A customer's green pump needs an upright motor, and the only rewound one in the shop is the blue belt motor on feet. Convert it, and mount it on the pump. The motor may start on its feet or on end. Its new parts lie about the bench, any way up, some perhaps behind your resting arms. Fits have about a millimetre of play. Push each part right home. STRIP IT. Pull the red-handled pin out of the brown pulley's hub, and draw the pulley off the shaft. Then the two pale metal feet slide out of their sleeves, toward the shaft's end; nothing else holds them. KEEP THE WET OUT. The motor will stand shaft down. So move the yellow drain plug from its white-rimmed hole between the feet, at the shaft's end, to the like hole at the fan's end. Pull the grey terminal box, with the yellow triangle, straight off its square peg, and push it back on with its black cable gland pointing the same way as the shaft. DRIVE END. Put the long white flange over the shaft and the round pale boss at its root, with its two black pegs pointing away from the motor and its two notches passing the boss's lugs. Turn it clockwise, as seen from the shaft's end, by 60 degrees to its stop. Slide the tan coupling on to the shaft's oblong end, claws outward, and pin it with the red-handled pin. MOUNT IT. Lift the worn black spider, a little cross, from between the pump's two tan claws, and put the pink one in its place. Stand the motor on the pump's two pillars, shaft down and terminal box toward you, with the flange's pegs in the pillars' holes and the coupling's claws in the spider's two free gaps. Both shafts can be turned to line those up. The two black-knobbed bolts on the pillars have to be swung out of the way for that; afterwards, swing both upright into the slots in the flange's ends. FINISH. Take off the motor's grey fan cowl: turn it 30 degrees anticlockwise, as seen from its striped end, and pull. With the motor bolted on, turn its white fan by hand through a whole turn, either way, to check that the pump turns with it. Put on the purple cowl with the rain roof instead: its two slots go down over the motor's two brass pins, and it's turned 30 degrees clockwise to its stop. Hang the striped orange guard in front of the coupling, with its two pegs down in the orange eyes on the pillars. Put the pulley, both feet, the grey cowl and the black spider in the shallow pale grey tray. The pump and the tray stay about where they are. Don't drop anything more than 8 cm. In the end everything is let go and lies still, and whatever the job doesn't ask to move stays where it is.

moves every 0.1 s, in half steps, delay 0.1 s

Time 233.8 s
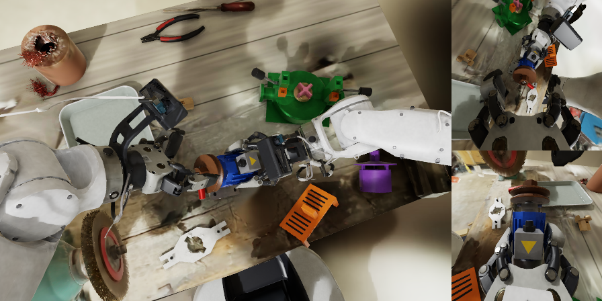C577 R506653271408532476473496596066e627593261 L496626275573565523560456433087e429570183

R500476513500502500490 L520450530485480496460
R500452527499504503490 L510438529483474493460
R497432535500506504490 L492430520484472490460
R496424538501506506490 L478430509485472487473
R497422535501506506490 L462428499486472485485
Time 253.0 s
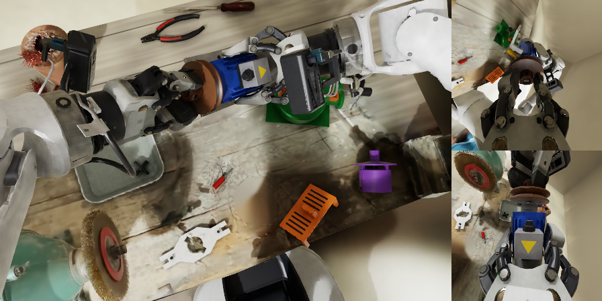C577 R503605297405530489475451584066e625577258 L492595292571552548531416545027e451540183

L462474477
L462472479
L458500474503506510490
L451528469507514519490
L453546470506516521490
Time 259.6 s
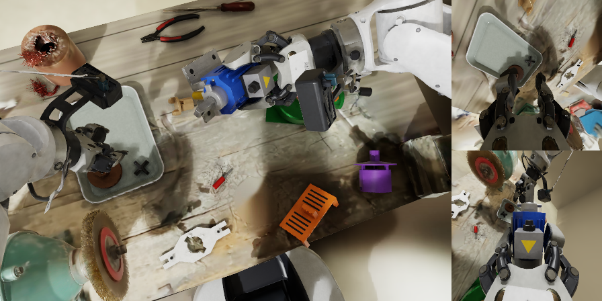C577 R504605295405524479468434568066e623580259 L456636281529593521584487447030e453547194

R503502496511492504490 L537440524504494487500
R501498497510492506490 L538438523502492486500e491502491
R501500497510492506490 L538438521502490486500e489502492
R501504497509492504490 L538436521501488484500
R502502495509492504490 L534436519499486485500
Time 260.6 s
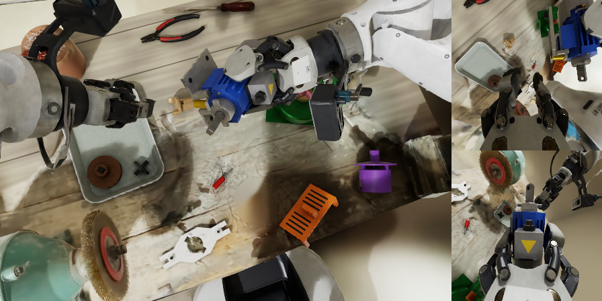C577 R505605292407519469467419549066e620581260 L475605291546584528587463468024e455544193

L534440519496484487500
L530446519496486488500
L521462512498492492500
L521490514500496496500
L521512516499496498500
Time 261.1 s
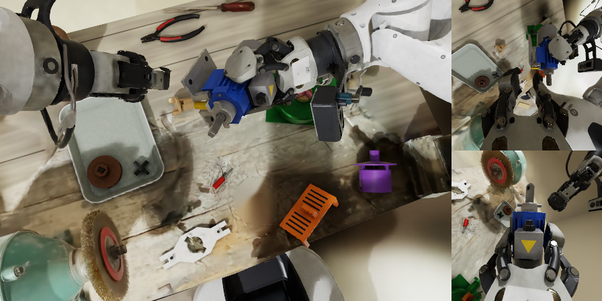C577 R505605292407518468467418548066e620581261 L482592294551580531586453479024e458543195

L522518513
L518516509498498496500
L515512508
L512512510
L512508510
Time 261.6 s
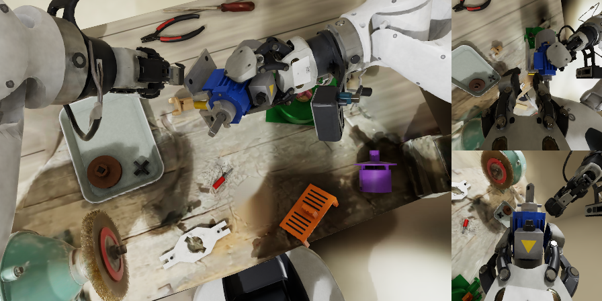C577 R505605292407518468468418548066e620581261 L486595297552580531586452482024e459544197

L511508508
L511508508499498498500
L510508506
L504506504
hold
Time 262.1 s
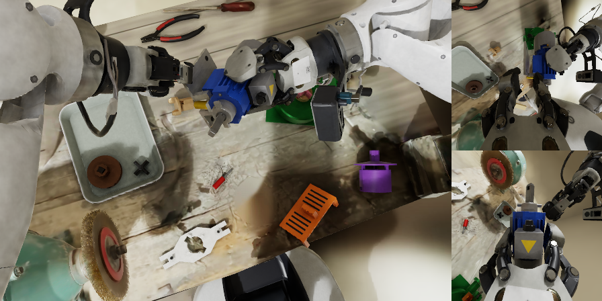C577 R505605292407518468468418548066e620581261 L488597298552580530586451483024e460545199

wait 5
L507510505
L513518509
L517524507
L510516502
L507514501499498498500
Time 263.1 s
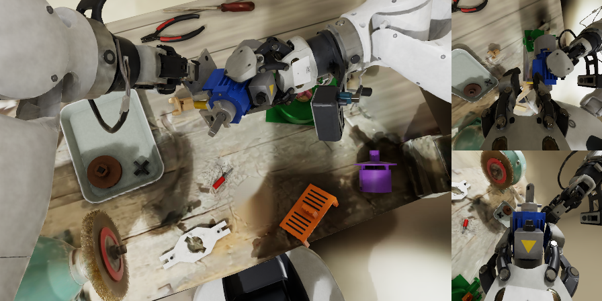C577 R505605292407518468468418548066e620581261 L490600300552580531585451483024e461546200

L508512503
L507514501
L506514504
L508514503
L508514503
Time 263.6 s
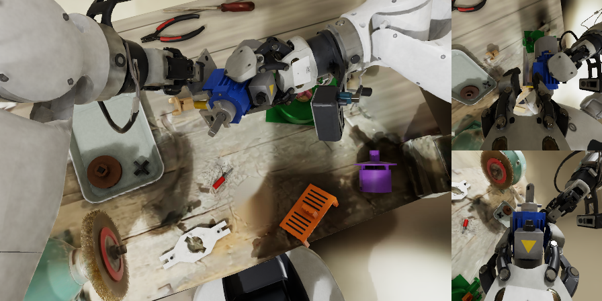C577 R505605292407518468468418548066e620581261 L492603301552579532585450483024e461546201

L505508502498500501475
L504506498498500501475
L502502499498500501487
L501502497500500500495
L501500497500500500495
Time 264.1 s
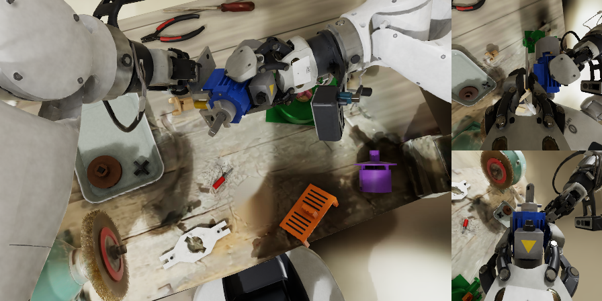C577 R505605292407518468468418548066e620581261 L493604302552579532585450484005e462546201

L501500497500502500495
hold
hold
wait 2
L492492479
L484484459
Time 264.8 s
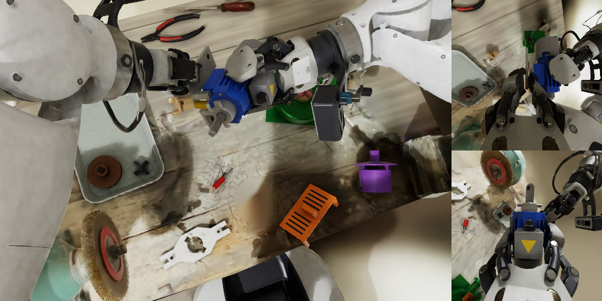C577 R505605292407518468468418548066e620581261 L493604301552579531585451483005e461546200

L478478448
L478476448
L467484452
L455492455
L442512478501498502495
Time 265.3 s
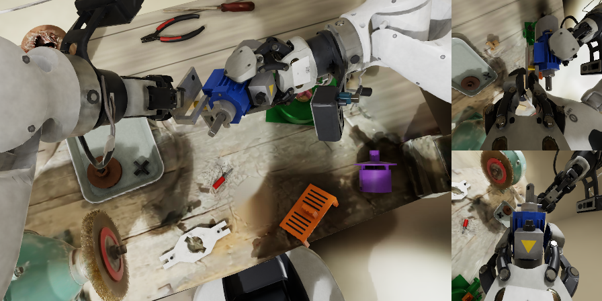C577 R505605292407518468468418548066e620581261 L486600290552579531585451483005e456541190

L438528497504498503495
L436538505504496503495
L455526505
L460528509504498504495
L452540515507498510495
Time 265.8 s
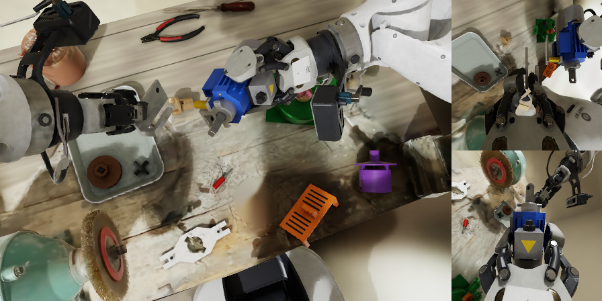C577 R505605292407518468468418548066e620581261 L473606289550580533587453482005e451544188

L443552515507496510495
L462532510504498504495
L464534509504498504495
L454542516509498509495
L445554516509498509495
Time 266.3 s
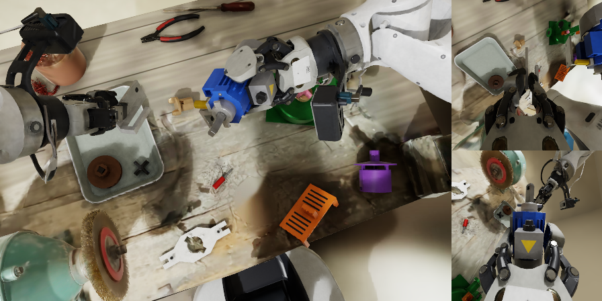C577 R505605292407518468468418548066e620581261 L463616292544581539590461480005e449546190

L466536508505500506495
L467538510508500507495
L462546519512504510495
L456564515510504511495
L470540513507500505495
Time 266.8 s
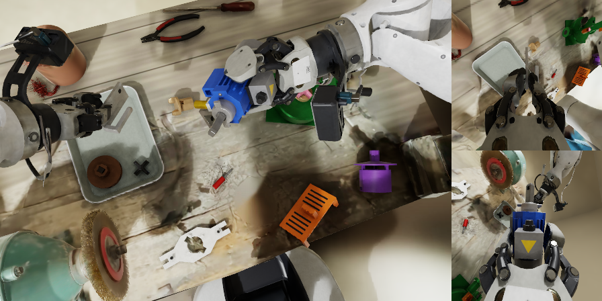C577 R505605292407518468468418548066e620581261 L453627296538581545592471475005e447551193

L476540514508504507495
L469550522515508513495
L466566522516508514495
L479544513509504509495
L482544513509506509495
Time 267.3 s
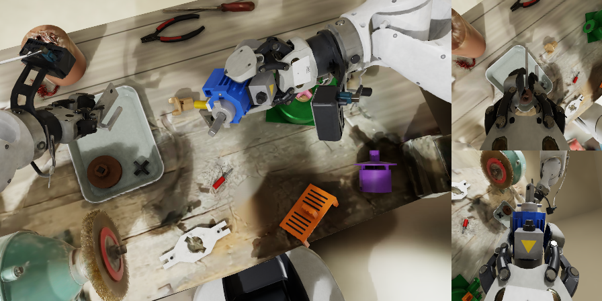C577 R505605292407518468468418548066e620581261 L446639300533579551593482467005e446556197

L476552523513510513495
L472566521513510513495
L482544513509506509495
L488538508504502504495
L490536512504502504495
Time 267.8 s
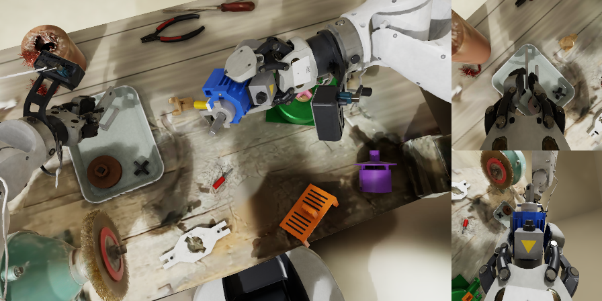C577 R505605292407518468468418548066e620581261 L442651305530577557591494460005e445563202

L492540506504502504495
L494526505
L497522504
L499520503
L501518502
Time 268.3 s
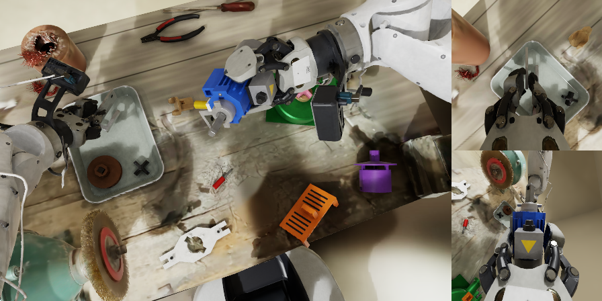C577 R505605292407518468468418548066e620581261 L440658306529576558591497459005e445568204

L499514503
L499512503
L499512503
L499512503
L499508503
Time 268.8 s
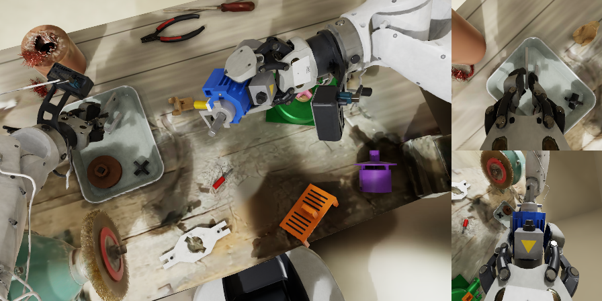C577 R505605292407518468468418548066e620581261 L440662306529576558591497459005e445570205

hold
hold
L501498502501500502517
L501498502501500502517
L501498502501500502514
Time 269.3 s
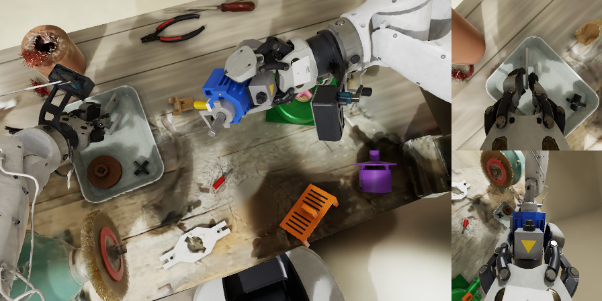C577 R505605292407518468468418548066e620581261 L440663306528576558591498459013e445571205

hold
hold
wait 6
L499456489
L498410479499500498500
L525394474500496491500
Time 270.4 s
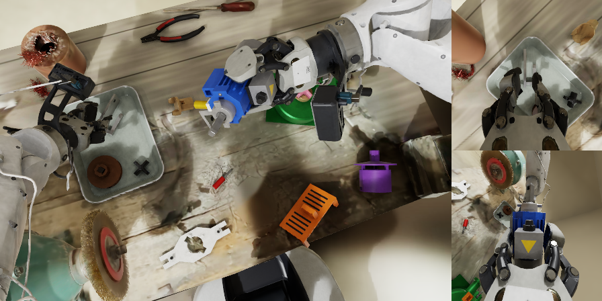C577 R505605292407518468468418548066e620581261 L441658304528577558591498458021e445567204

L555408470499492485500
L570436470496494484500
L564452477498494487500
L563462478498494487500
L539474485498498492500
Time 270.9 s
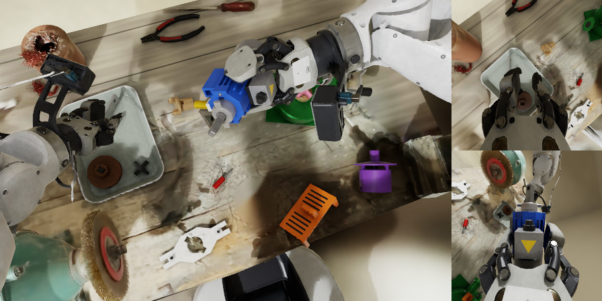C577 R505605292407518468468418548066e620581261 L453640298533574558593488464021e446552193

L550464479498496487500
L574450470497490481500
L590434461498490479500
L586430457500490478500
L577426453502490477500
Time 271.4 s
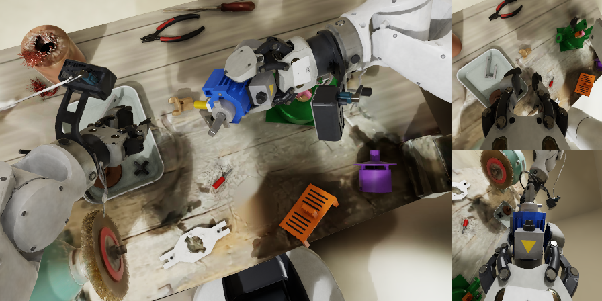C577 R505605292407518468468418548066e620581261 L470629291538570560592473472021e447544183

L572424448501488475500
L570420447503488474500
L569418445504488473500
L555454475504492482500
L537490502504498491500e511492504
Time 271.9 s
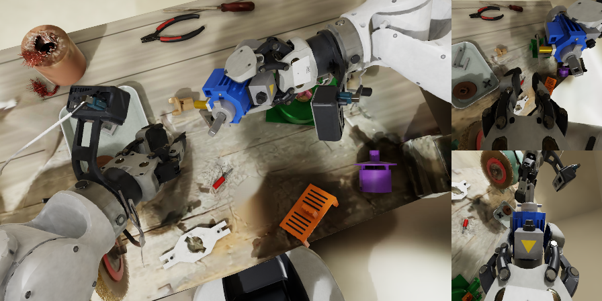C577 R505605292407518468468418548066e620581261 L486611280545560566587454482021e446538166

L524510512
L518514509
L514508511499500498500
L512506510
L512504510501498497500
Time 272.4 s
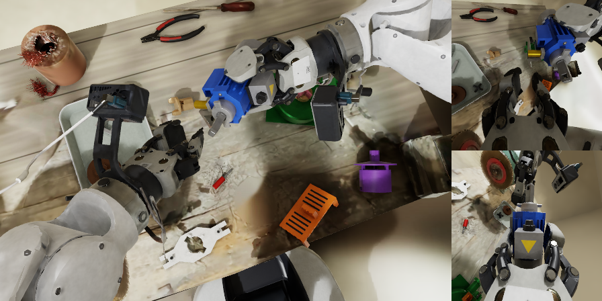C577 R505605292407518468468418548066e620581261 L492611282547558567586452482021e448537169

L512504510
L513506507
L509506504
L504502503
hold
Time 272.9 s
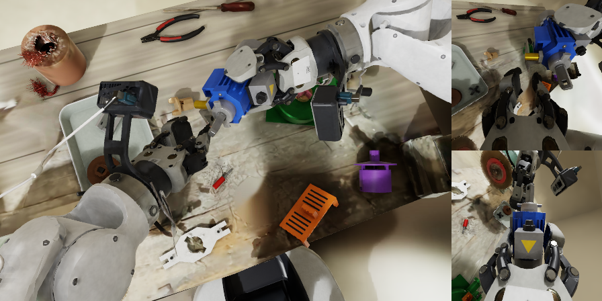C577 R505605292407518468468418548066e620581261 L494612283547557567585451482021e449537172

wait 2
L505508511
L512514519
L513518518
L507510510
L504508509499500498500
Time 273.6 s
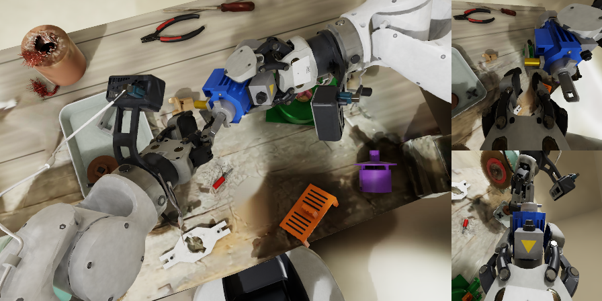C577 R505605292407518468468418548066e620581261 L496614286547557567585451482021e450538175

L505508511
L507510510
L507508510
L507508510
L507508510
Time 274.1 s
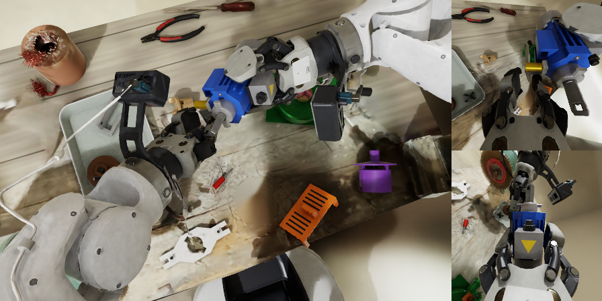C577 R505605292407518468468418548066e620581261 L497616289547557567585450483021e451539179

L504504504500500500479
L503500501500500500479
L500500500500500500489
L502500499500500500495
L502500499500500500495
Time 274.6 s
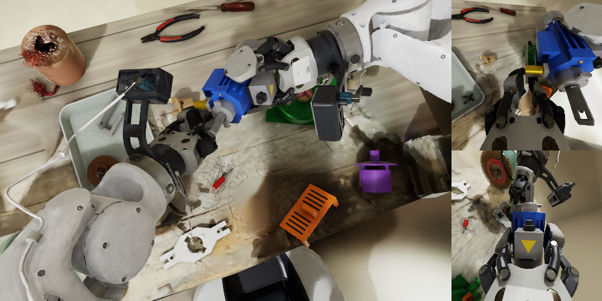C577 R505605292407518468468418548066e620581261 L498617290547557568585450483005e451539179

L502500499500500500495
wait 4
L492490479
L482482460
L477476449
L477476449
L463486454
L450494458
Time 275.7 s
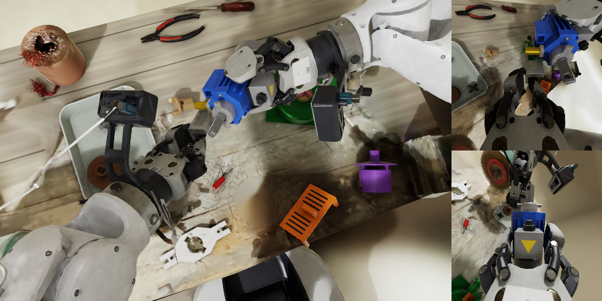C577 R505605292407518468468418548066e620581261 L493613280547557567585451483005e448538169

L437510487496506504495
L434522511489512510495
L441522521491508509495
L445528523491502513495
L442534527487502520495
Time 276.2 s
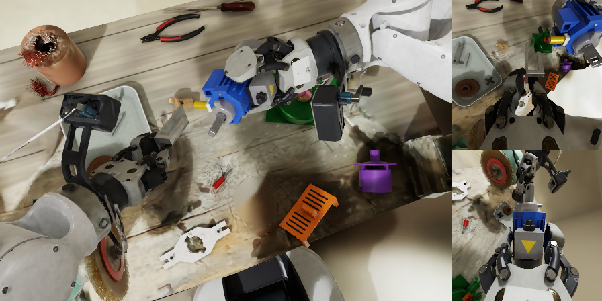C577 R505605292407518468468418548066e620581261 L480617278547564561587455480005e445540168

L445534528487502520495
L444532526493498517495
L439536522495494516495
L434540520495490516495
L454528514496492511495
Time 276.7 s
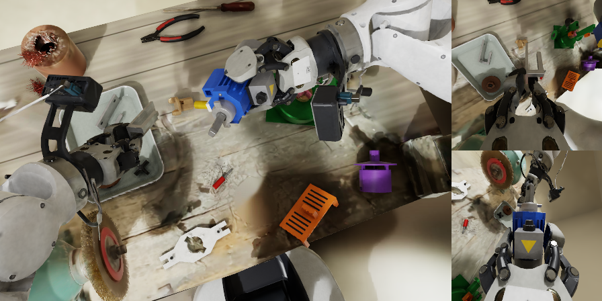C577 R505605292407518468468418548066e620581261 L466626284535575556593468484005e448541177

L454528514498492510495
L442534518499490512495
L433540518498486514495
L454528512498490510495
L456528511498492510495
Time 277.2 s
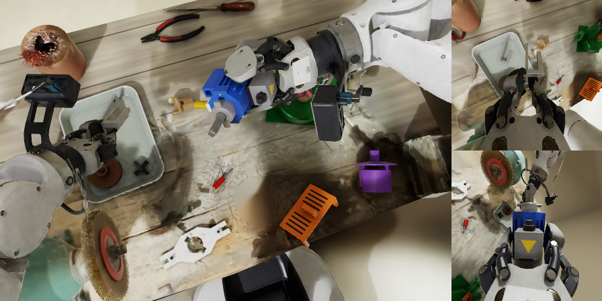C577 R505605292407518468468418548066e620581261 L453634288523579557597477493005e448543183

L443534515497488513495
L432540516498486514495
L454528512498492510495
L454528512498492510495
L443534515497488513495
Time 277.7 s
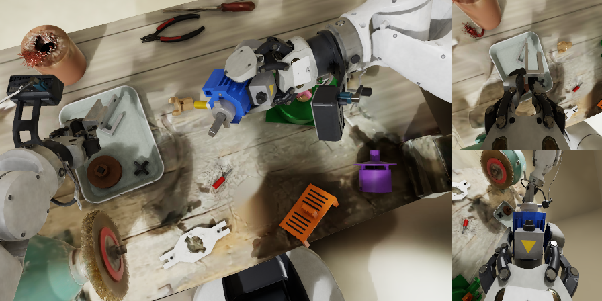C577 R505605292407518468468418548066e620581261 L441641291510581557599487501005e449546188

L434542515498486514495
L454530512498492510495
L468532507499494507495
L472534507501494506495
L475538504498496505495
